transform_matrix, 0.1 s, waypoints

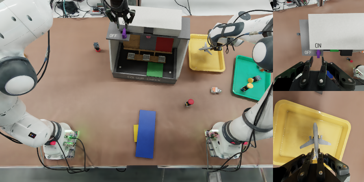R 623 -550 65, 13 2 -99, 97 19 14, 15. L 483 92 440, -1 0 -100, -12 -99 1, 34. Camera -88 16 1042, 35 1 -94, 0 -100 -1
right matrix: -0.191 0.972 0.135 0.623 0.982 0.190 0.022 -0.550 -0.004 0.137 -0.991 0.065; gripper: 0.015
left matrix: 0.992 -0.125 -0.009 0.483 -0.125 -0.992 -0.004 0.092 -0.009 0.005 -1.000 0.440; gripper: 0.034

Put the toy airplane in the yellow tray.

right matrix: -0.191 0.973 0.129 0.618 0.982 0.190 0.022 -0.550 -0.003 0.131 -0.991 0.066; gripper: 0.000
left matrix: 0.992 -0.122 -0.006 0.483 -0.122 -0.992 0.002 0.092 -0.007 -0.001 -1.000 0.441
